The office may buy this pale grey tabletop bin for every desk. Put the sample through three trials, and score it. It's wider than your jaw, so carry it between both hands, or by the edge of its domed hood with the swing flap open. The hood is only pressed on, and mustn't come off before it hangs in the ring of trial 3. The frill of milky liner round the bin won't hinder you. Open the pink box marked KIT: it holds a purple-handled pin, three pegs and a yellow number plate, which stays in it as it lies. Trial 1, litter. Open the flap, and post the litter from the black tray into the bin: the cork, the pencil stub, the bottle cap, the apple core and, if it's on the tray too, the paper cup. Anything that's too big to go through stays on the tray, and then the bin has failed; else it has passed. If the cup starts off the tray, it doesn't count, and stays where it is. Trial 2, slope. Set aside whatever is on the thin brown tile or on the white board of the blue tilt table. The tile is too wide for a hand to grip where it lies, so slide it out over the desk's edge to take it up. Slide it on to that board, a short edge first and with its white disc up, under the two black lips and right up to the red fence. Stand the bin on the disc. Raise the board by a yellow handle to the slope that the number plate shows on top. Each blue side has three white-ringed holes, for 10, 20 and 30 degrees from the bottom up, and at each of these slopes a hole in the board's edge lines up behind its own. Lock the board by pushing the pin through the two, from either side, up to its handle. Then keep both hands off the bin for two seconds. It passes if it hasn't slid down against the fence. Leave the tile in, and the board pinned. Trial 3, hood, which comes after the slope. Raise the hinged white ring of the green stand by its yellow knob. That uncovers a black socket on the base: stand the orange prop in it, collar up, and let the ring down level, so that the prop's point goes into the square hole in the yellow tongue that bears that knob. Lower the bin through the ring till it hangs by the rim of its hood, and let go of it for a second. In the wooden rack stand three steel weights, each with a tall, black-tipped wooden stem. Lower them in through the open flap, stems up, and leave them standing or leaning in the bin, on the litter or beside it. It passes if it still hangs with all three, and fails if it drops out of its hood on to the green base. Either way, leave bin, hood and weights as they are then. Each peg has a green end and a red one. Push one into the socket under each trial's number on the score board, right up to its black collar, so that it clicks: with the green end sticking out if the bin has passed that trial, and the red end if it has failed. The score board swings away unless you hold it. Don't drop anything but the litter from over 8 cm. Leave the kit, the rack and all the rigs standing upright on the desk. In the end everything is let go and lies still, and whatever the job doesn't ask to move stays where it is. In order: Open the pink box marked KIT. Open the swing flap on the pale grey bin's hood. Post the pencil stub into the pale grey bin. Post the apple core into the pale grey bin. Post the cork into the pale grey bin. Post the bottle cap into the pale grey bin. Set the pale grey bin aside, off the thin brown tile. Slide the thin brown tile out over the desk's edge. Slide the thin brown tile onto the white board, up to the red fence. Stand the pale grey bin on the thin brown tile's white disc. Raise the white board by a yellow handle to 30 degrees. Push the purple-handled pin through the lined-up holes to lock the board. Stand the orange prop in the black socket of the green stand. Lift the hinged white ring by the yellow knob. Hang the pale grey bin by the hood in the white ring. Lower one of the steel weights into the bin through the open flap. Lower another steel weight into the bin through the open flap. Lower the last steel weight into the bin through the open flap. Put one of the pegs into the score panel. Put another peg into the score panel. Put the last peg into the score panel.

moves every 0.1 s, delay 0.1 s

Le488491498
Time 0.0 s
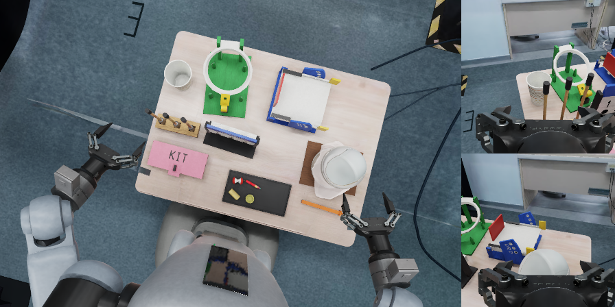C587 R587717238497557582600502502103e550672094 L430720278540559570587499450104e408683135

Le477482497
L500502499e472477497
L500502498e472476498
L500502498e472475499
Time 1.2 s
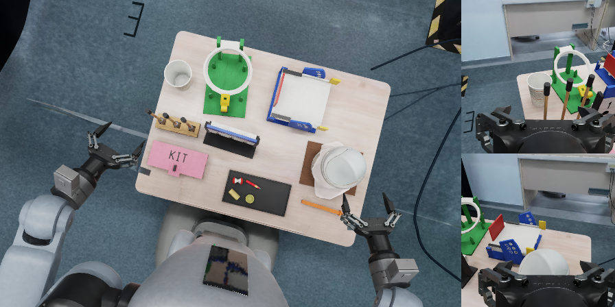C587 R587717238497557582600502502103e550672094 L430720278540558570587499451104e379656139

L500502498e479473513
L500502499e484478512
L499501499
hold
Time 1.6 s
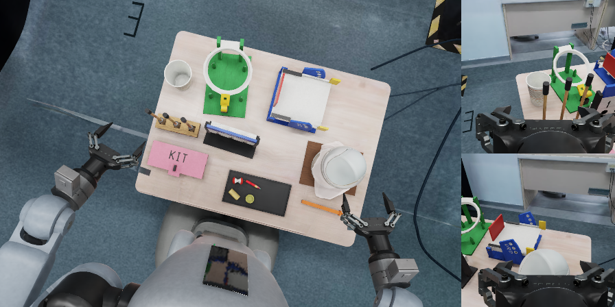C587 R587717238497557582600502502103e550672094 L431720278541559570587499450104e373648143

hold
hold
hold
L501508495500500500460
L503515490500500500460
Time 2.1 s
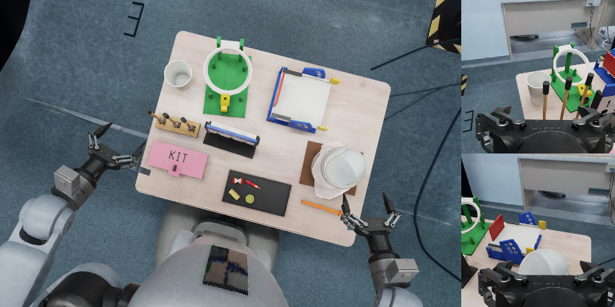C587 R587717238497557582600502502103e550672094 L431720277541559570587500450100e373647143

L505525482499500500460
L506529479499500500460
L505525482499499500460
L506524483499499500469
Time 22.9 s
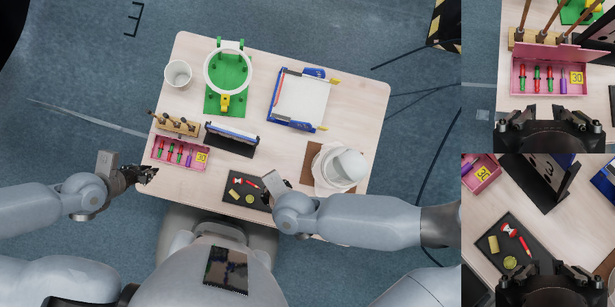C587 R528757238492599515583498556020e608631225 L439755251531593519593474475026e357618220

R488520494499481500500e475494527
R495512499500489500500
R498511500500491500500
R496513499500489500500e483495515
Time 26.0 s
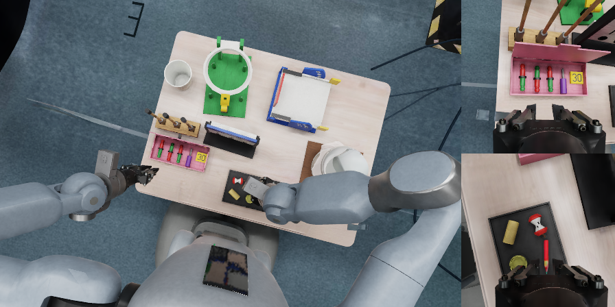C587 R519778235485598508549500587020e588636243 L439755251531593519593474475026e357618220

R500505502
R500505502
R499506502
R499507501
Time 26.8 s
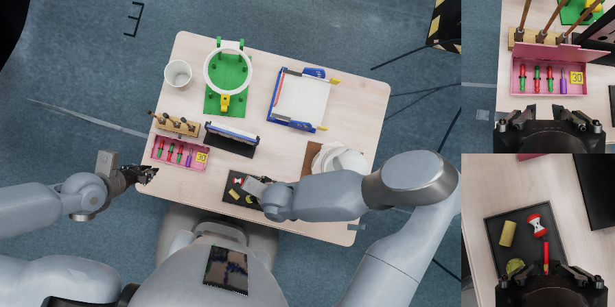C587 R518783236485598508549500587009e586639244 L439755251531593519593474475026e357618220

R500500501500500500495
R500500501500500500495
R500500501500500500495
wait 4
R500491500
R500483500
R509474501501503500495
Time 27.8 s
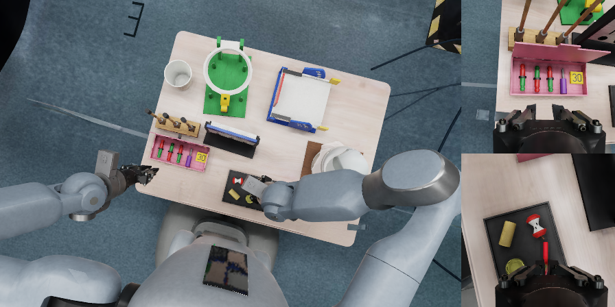C587 R518781236485598508549500587006e587637243 L439755251531593519593474475026e357618220

R518470503502505500495
R529466504502508499494
R536464504502509499494
R539462505503510498494
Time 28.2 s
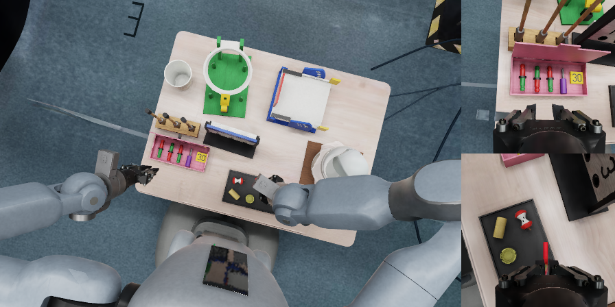C587 R527769238487598512556497583006e595626237 L439755251531593519593474475026e357618220

R539461505503510497494
R540463504504509496494
R542466505505510495494
R538474503504509495494
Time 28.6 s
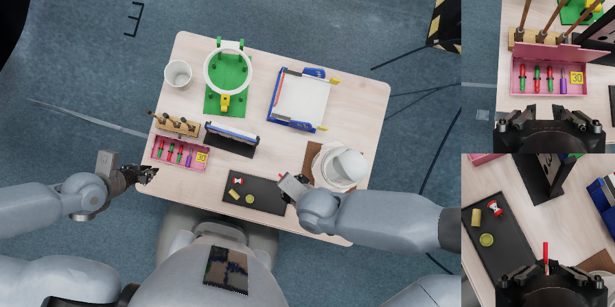C587 R547752242495598520568488572006e607610223 L439755251531593519593474475026e357618220

R533479502504507496494
R532482502504507495494
R519489500502504497494e501486491
R518490501502503497494e499486492
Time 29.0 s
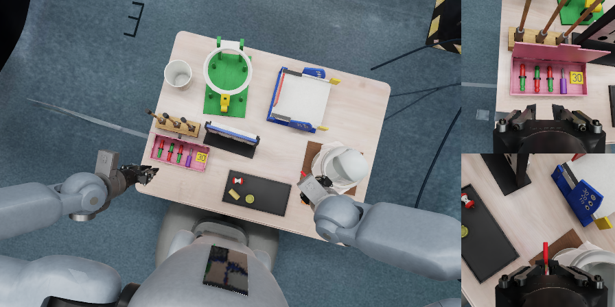C587 R558746243502597525573481566006e612603213 L439755251531593519593474475026e357618220

R527487502504505495494
R531484503505507494494
R529486501504506495494
R526489502504505495494
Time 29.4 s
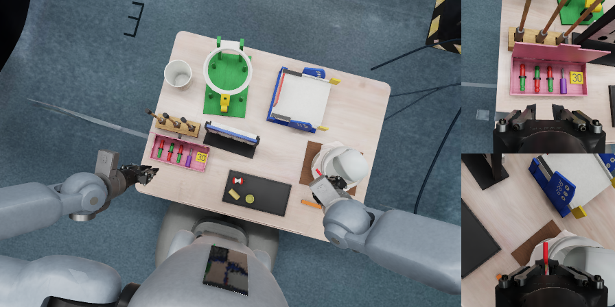C587 R570740245512594531576472558006e613598207 L439755251531593519593474475026e357618220

R522492502504504496494e500491493
R513501501502502498494e498497502
R508508501
R507511501500501499494
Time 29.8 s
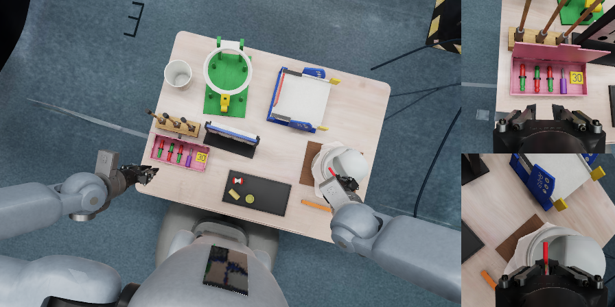C587 R576739246516593533577467554006e614596205 L439755251531593519593474475026e357618220

R505507501
R502506502
R501506503
R502507502
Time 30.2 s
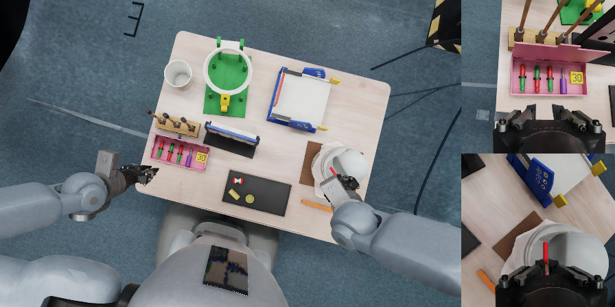C587 R578742246517593533577467554006e614598206 L439755251531593519593474475026e357618220

R501506502
R501506502
R501505502
R500502501501500500514
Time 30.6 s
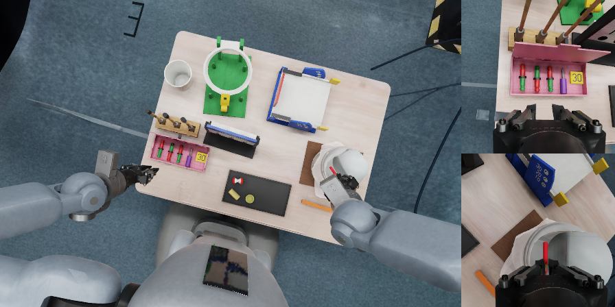C587 R579745246518593533577466554006e614600208 L439755251531593519593474475026e357618220

R499500501501500500510
R499500500500500500507
hold
hold
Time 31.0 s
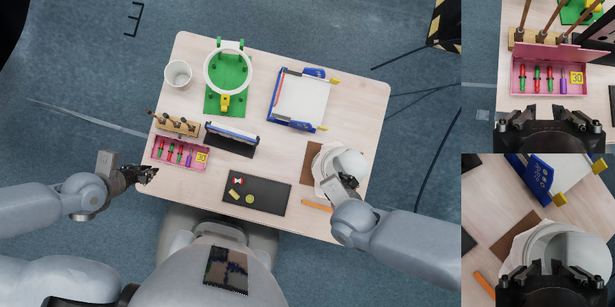C587 R579745247518593533577466553015e614601208 L439755251531593519593474475026e357618220

hold
hold
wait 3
R498492499
R496485497
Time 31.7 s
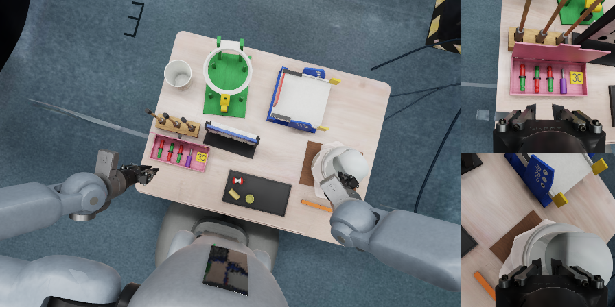C587 R579744247518593533577466553015e614599207 L439755251531593519593474475026e357618220

R489480497500498501500
R484479494499497501500
R475492496497493503518
R467505498496489505518
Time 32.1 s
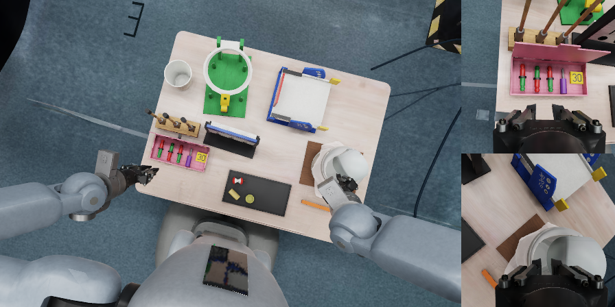C587 R574738245515593533576468557018e613596206 L439755251531593519593474475026e357618220

R470510499497490504513
R472512500497490503500
R468514500496489504500
R469513501497489504500
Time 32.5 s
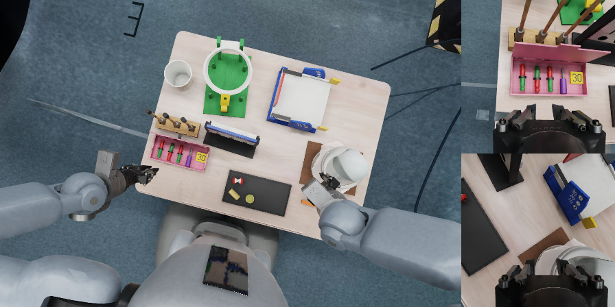C587 R559743244503596528567477571033e609598215 L439755251531593519593474475026e357618220

R470513501497489504500
R468514501497489505500
R468514502498489505500
R469514501498489504500
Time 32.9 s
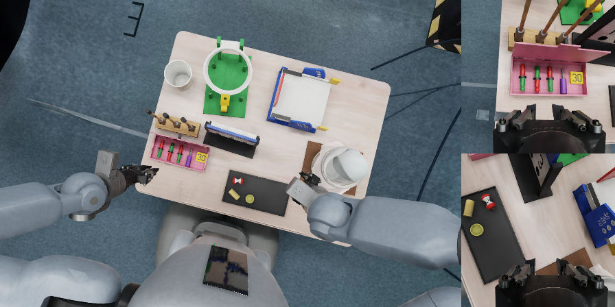C587 R547748244494597524557484580033e605601223 L439755251531593519593474475026e357618220

R468514501497488504500
R469513502498489505500
R470514501498490505500
R469515498498489504500
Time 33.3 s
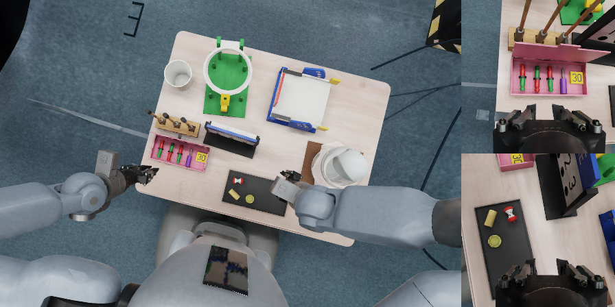C587 R532754243483597517542491590033e598607232 L439755251531593519593474475026e357618220

R472513499499490504500
R473515498498490504500
R472518497498489504500
R472518498499489504500e489523513
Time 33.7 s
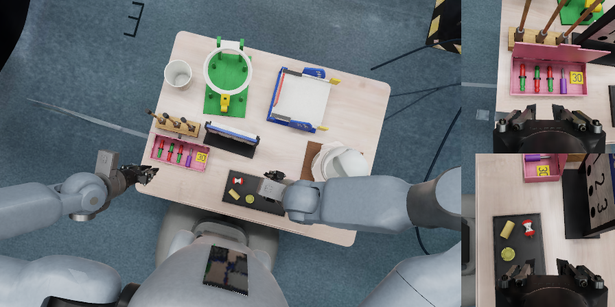C587 R522759241476596512530495595033e592613238 L439755251531593519593474475026e357618220

R478517499499492504500e495523508
R484515500499494503500
R487512501499494503500
R489510501500495502500
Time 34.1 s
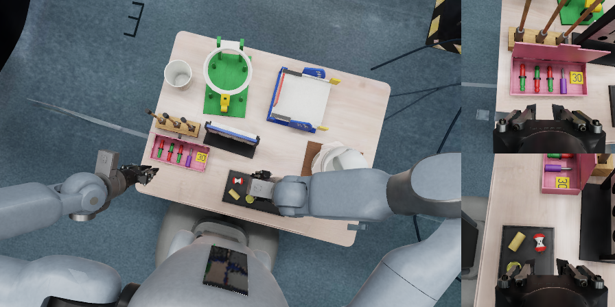C587 R512766239469595506517499599033e589621242 L439755251531593519593474475026e357618220

R493508502500497501500e503513499
R494507501500498502500e506513497
R497506502500498502500
R497506502
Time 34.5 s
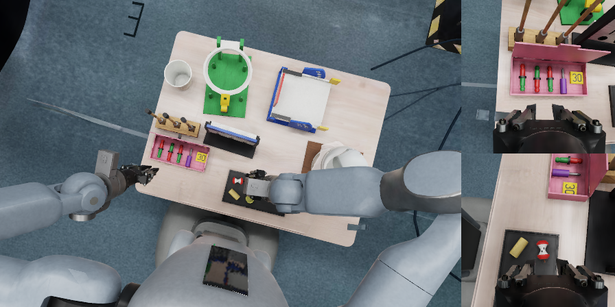C587 R509768240467594505513500599033e588625243 L439755251531593519593474475026e357618220

R498507502500498500500
R497507500500498501500e504511498
R498505501e507511496
R500503501
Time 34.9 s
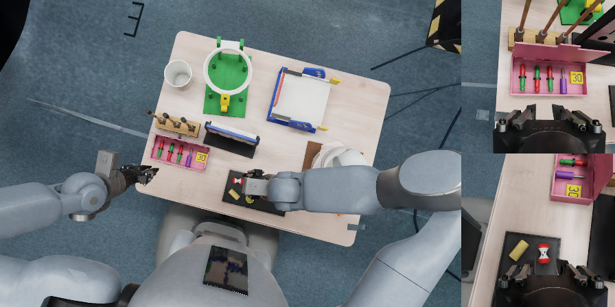C587 R508771239466594504511500599033e588627243 L439755251531593519593474475026e357618220

R500501502
R501501502
R501501502
hold
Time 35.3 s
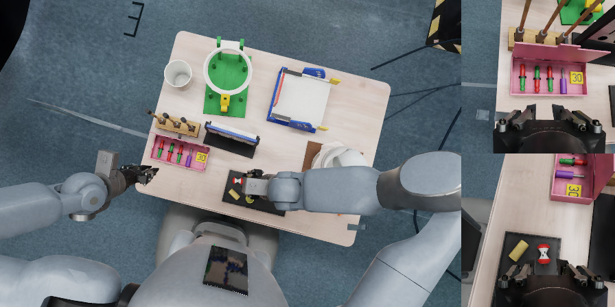C587 R508771240466594504511500599033e589629243 L439755251531593519593474475026e357618220

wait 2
R498505500500498500500
R495510499500497500500
R493514499500497500500
R493514499
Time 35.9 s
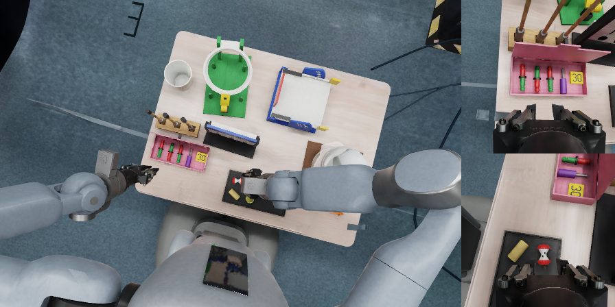C587 R506774240466594503508500600033e587632244 L439755251531593519593474475026e357618220

R496509500e501513499
R497507501e504512497
R498508501
R497508500
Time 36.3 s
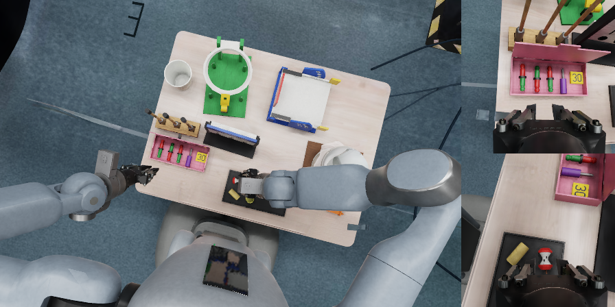C587 R505778239466594503507500600033e587636244 L439755251531593519593474475026e357618220

R498505501
R498504501
R498505501
R497506501
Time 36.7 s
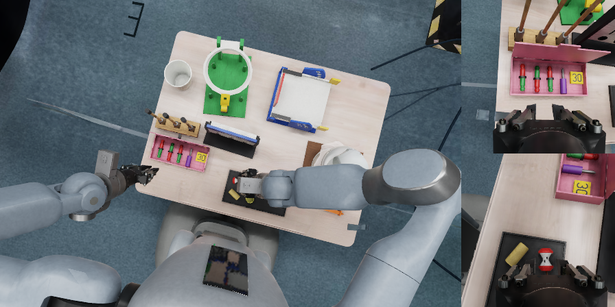C587 R504780239466594502507500600033e586638244 L439755251531593519593474475026e357618220

R497505502
R498503501500499500467
R498501501500499500467
R499500501500500500478e503502498
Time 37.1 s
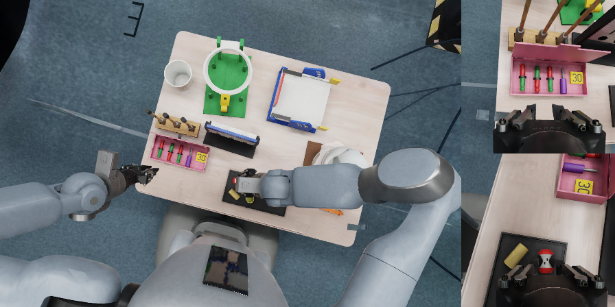C587 R504782239466594502506500600013e585640244 L439755251531593519593474475026e357618220

R500500501500500500487e504502497
R500500500500500501487
R500500500500500500487
hold
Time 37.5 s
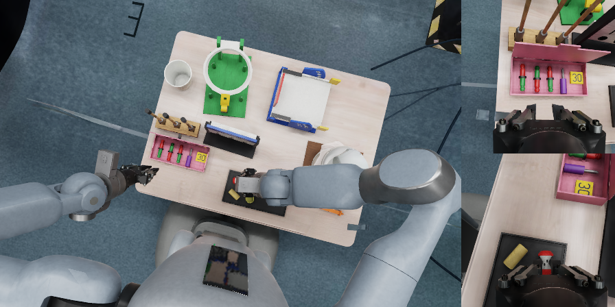C587 R504782240466594502506500600013e586640244 L439755251531593519593474475026e357618220

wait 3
R500491500
R500483500
R510474502502505501490
R521471503502509501490
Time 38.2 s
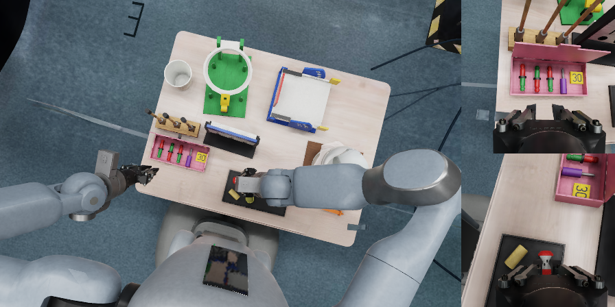C587 R505776241466594504509499600013e590635241 L439755251531593519593474475026e357618220

R534468503502513500490
R540467504503515500490
R544466503503516499490
R543465503504517499490
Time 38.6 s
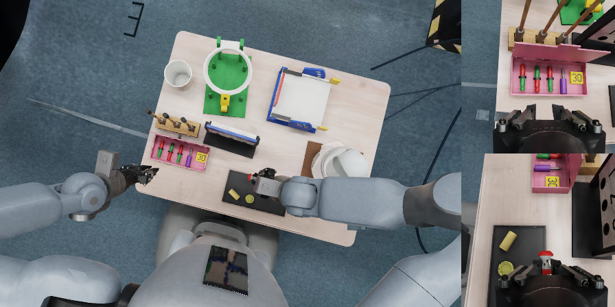C587 R521763243468594515530495595013e604625229 L439755251531593519593474475026e357618220

R541464503504517499490
R540465501503517498490
R536472501504514498490
R533480500504511498490
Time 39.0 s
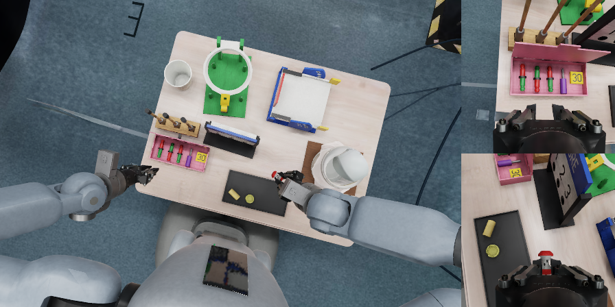C587 R537750246476593527551488585013e616615211 L439755251531593519593474475026e357618220

R533485498503511497490
R533486500503511496490
R533487499503511496490e508487471
R534488499504511497490e506487471
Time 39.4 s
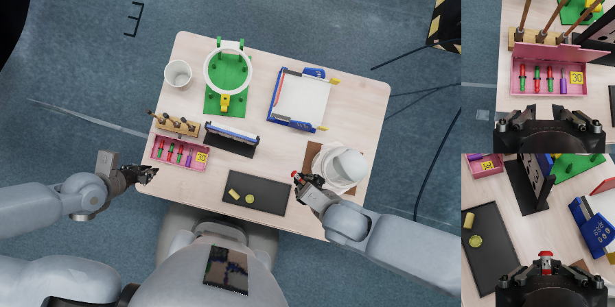C587 R550745246485593534561482577013e621611199 L439755251531593519593474475026e357618220

R520492499502506498490
R520493499502507498490
R529491500504509496490
R535491499505511495490e504494474
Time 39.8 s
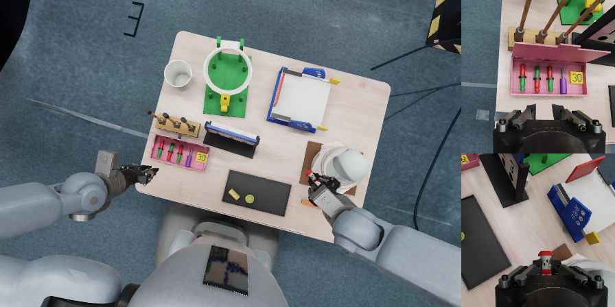C587 R563741246495592540571475566013e624608189 L439755251531593519593474475026e357618220

R531492500505510496490e502493481
R527494500504508497490
R523496499503507497490
R516503501503504498490
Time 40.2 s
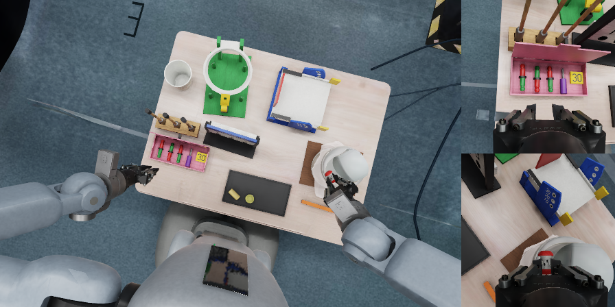C587 R575739247505589546576467556013e625607182 L439755251531593519593474475026e357618220

R508509501
R507512501500502500490e498501514
R505507502e498499514
R504506502
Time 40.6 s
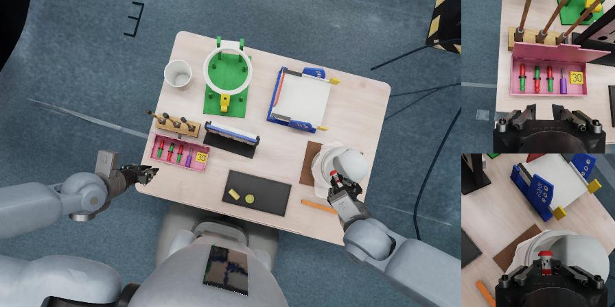C587 R577742247506588546577466554013e625608182 L439755251531593519593474475026e357618220

R503507501
R502507502
R502506502
R502506502
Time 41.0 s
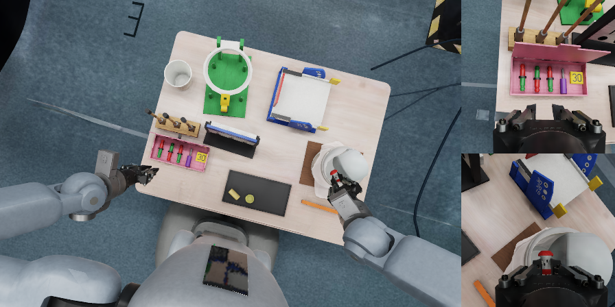C587 R578745247506589546578467554013e625609185 L439755251531593519593474475026e357618220

R502505502
R501502502501500499514
R501500502501500499508
R499500501500500500506
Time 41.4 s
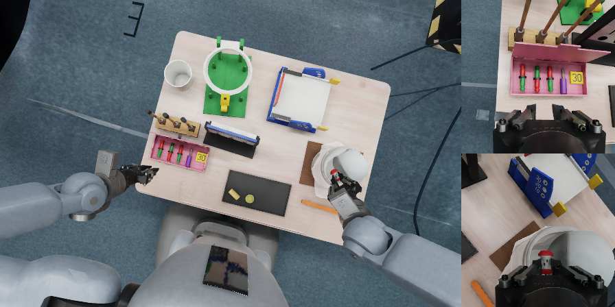C587 R579746247507588546577466553021e625610186 L439755251531593519593474475026e357618220

hold
hold
hold
hold
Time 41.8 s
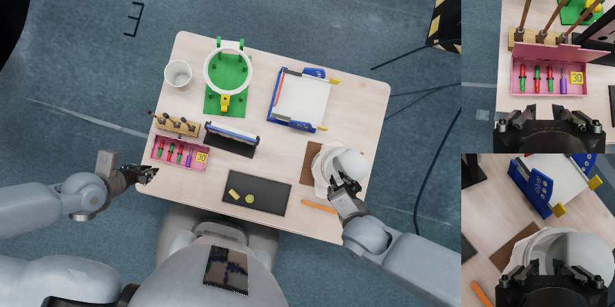C587 R579746248507588546577466553021e625610187 L439755251531593519593474475026e357618220

hold
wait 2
R498492498
R496484497
R490479495499498501500
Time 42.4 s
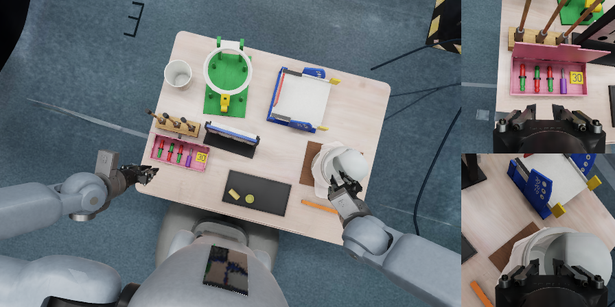C587 R579744247507588546577465553021e624609186 L439755251531593519593474475026e357618220

R486478494498495501500
R478489495496490501535
R472502495494485501535
R469509496494482501525e487488541
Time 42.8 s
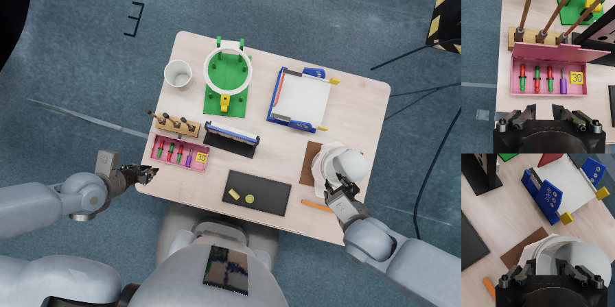C587 R571739245501591542572470563040e623603185 L439755251531593519593474475026e357618220

R470511496494482501507e485490543
R471511496494482500500
R472511497495482500500
R472512497496481501500
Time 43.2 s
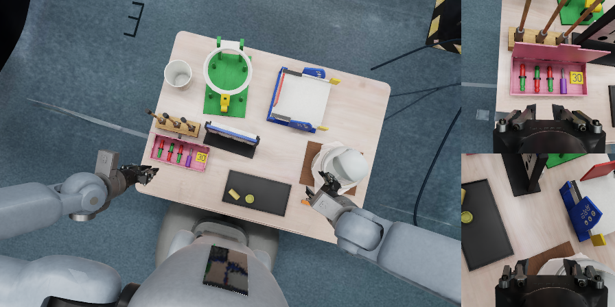C587 R557744242489594532550478584055e616600203 L439755251531593519593474475026e357618220

R472512497496481501500
R472512497496481501500
R470512498497481500500
R472512497498482500500
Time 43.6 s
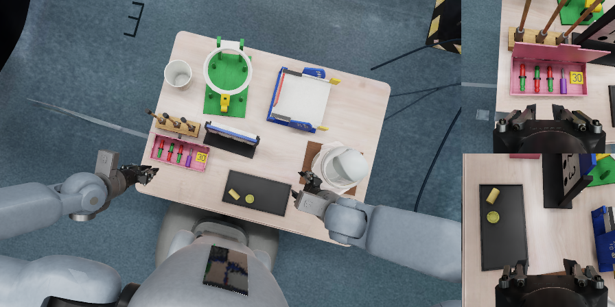C587 R545749241481596522526483595055e608601217 L439755251531593519593474475026e357618220

R471512496498481500500
R472512497498481499500
R471512498498481499500
R472511497498481499500e475511527
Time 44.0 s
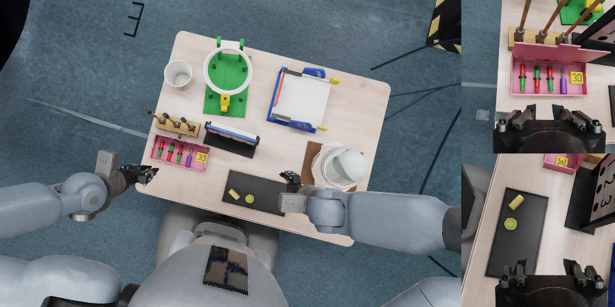C587 R535753239477596514502486599055e600603229 L439755251531593519593474475026e357618220

R472511497498481498500e474511526
R474511496499482498500
R474511495499483498500
R476513493498483497500
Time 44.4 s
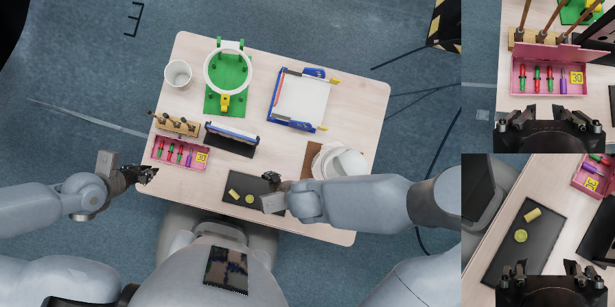C587 R522758236477597504472490596055e587608241 L439755251531593519593474475026e357618220

R475514494498482497500e476519519
R475515494498482497500e480523516
R476514494498484497500
R484509497500489498500
